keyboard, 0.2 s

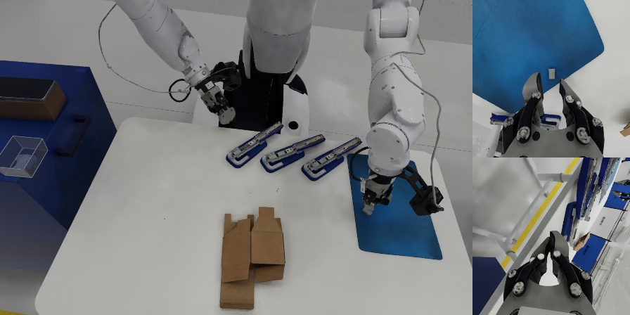R -7 699 654, 57 63 -52, 47 -78 -42, 0. L 368 681 356, 15 98 -16, -73 0 -68, 27. Camera 729, 2 81 59, 100 -3 0

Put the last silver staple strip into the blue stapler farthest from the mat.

L> d1 f3
